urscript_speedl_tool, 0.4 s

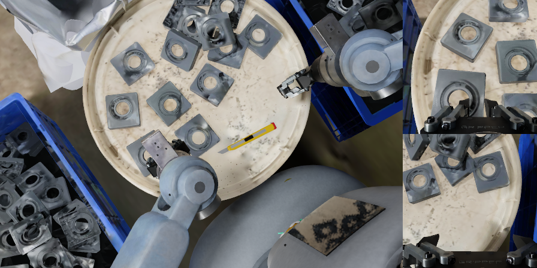R 203 1032 296, -20 96 19, 80 5 60, 103. L -91 1108 146, -23 92 32, 80 -1 60, 22. Camera 1165, 0 99 16, 100 0 0

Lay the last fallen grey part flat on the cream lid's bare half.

speedl(in_tool([0.000, 0.000, 0.000, 0.00, 0.00, 0.00]), a=5) # right
rq_move(0) # right
speedl(in_tool([-0.004, 0.012, 0.041, 0.02, -0.02, 0.01]), a=5) # left
rq_move(255) # left
